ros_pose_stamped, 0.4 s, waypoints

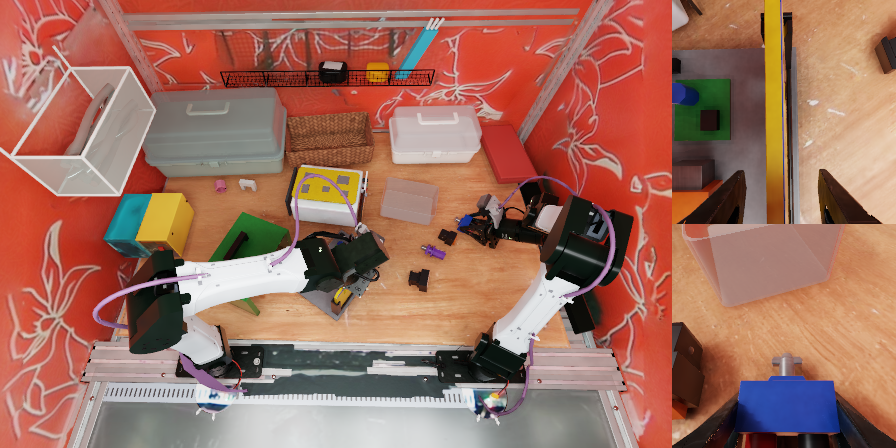R 375 -335 20, 45 73 -51, 84 -54 -2, 44. L 189 -18 118, 41 -27 -87, -57 -82 -1, 36. Camera -117 12 845, 51 3 -86, 2 -100 -2
right_pose: {position: {x: 0.3751, y: -0.3346, z: 0.0204}, orientation: {x: -0.763, y: -0.413, z: -0.431, w: 0.247}}
right_gripper: {position: 0.0437}
left_pose: {position: {x: 0.1893, y: -0.0184, z: 0.1185}, orientation: {x: 0.922, y: -0.292, z: 0.243, w: 0.072}}
left_gripper: {position: 0.0365}

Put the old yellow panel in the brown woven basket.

right_pose: {position: {x: 0.3751, y: -0.3344, z: 0.0205}, orientation: {x: -0.763, y: -0.412, z: -0.431, w: 0.248}}
right_gripper: {position: 0.0000}
left_pose: {position: {x: 0.1902, y: -0.0191, z: 0.1207}, orientation: {x: 0.921, y: -0.292, z: 0.246, w: 0.074}}
left_gripper: {position: 0.0310}
